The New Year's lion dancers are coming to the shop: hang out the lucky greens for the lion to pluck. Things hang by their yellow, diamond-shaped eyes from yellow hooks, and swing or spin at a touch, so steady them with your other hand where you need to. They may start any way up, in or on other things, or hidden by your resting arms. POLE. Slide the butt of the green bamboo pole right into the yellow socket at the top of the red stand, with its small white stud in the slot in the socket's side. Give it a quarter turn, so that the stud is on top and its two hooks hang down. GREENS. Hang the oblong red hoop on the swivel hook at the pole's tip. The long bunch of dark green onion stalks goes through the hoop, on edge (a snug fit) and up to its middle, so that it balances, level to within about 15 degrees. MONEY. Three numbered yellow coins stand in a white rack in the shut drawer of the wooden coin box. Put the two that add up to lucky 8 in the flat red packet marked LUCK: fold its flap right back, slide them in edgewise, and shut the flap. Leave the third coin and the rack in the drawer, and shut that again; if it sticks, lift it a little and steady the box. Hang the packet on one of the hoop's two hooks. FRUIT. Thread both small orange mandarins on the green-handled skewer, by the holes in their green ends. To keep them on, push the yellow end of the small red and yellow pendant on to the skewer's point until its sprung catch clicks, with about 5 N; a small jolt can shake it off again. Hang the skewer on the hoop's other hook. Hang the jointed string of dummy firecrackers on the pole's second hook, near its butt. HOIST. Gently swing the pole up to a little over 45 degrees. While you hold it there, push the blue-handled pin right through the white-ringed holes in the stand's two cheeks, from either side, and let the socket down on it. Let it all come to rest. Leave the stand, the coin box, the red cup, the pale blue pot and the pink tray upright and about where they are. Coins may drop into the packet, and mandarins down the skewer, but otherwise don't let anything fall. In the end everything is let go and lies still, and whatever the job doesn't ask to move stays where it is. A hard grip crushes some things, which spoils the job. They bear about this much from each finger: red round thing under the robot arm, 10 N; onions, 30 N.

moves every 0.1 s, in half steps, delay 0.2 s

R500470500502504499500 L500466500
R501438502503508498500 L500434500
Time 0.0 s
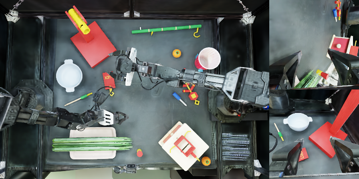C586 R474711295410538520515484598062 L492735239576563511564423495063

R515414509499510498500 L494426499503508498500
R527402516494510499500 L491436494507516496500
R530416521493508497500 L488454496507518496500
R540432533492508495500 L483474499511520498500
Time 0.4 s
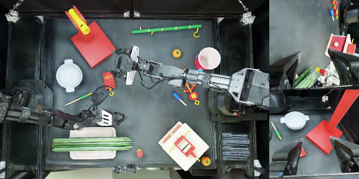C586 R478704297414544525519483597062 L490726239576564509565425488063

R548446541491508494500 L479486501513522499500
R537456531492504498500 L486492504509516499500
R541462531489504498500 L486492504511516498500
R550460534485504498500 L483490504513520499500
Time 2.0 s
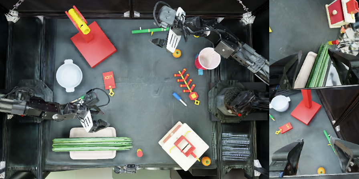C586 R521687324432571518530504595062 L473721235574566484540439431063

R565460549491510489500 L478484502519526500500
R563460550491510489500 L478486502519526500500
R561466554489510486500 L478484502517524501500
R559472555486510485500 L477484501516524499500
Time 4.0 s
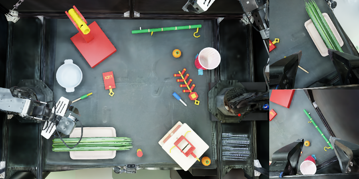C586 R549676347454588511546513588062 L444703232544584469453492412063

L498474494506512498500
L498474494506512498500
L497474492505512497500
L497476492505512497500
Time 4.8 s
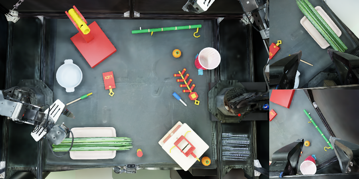C586 R549676347454588511546513588062 L439698231538587470439500421063

L507484493
L508486495
L508488495
L508488495
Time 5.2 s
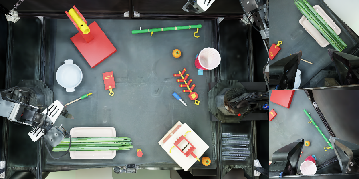C586 R548676347454588511546513588062 L438697231538588471437501422063

L508488495
L507490496
L505494497
L502498499
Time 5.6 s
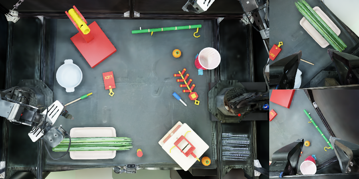C586 R548677347454588511546513588062 L439695231539587470437501422063

L502500499
hold
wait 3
R510528494503492508474
R516556485505486516474
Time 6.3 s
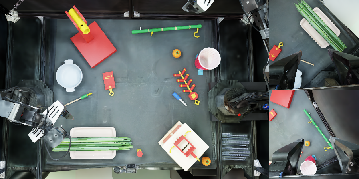C586 R548677347454588511546513588062 L439695231539587470437501422063

R519542488506490513485
R521544492506490513500
R520558487506484517500
R521566489507484519500
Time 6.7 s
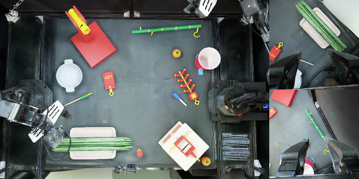C586 R550685346447584509538514592037 L439695231539587470437501422063

R522570493506486520500
R517574494506486520500
R516576495506486520500
R515582498503486519500
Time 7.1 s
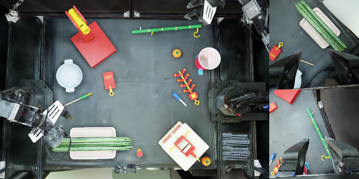C586 R553698345435576507523511597037 L440695231539587470437501422063

R516586499503486519500
R516586499503486519500
R516584499501486521500
R513586499501484521500
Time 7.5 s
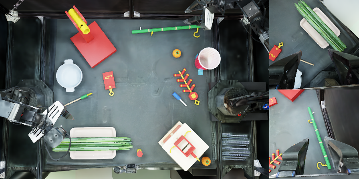C586 R555710346428569504512508599037 L440695231539587470437501422063

R513582499501484521500
R511582498501484521500
R511576498500486519500
R510566496501488516500
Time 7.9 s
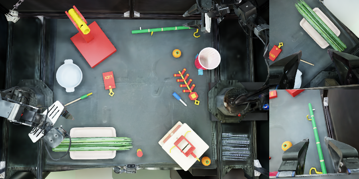C586 R557724348420560498501504600037 L440695230539587470437501422063

R508552495499490513500
R507540496500492512500
R504528500502492511500
R504522502501494509500
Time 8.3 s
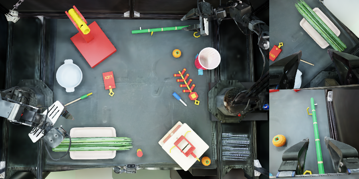C586 R558735348416554493493503600037 L440695230539587470437501422063

R503516501500496507500
R503514498502496506500
R504512500502496506500
R504512500502496506500
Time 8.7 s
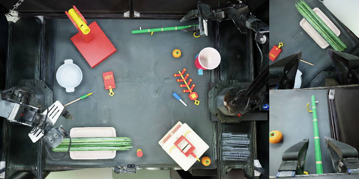C586 R559739348414551491490502600037 L440695230539587470437501422063

R504510500502496506500
R502506499500498504500
hold
R502496496
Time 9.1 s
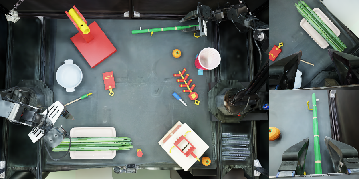C586 R559742349414549490489501599037 L440695230539587470437501422063

R502496496
R502496496
R502498496
R501498497
